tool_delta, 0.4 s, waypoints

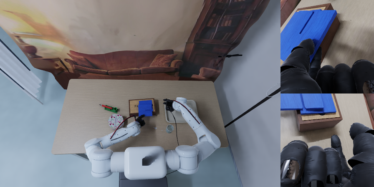R 206 1233 622, -54 24 80, -14 -97 20, 33, tips 5 -129 190, 5 -169 193, -6 -135 119, 4 -134 105, 26 -135 103. L 25 1328 538, 33 0 94, 0 100 1, 6, tips 24 144 185, 23 161 181, -2 143 106, 14 142 90, 39 133 86. Camera 1410, 0 87 50, 100 0 0

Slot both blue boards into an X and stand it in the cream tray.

R500500500500500500503t500500500i500500500 L507482486500500500494i500500500
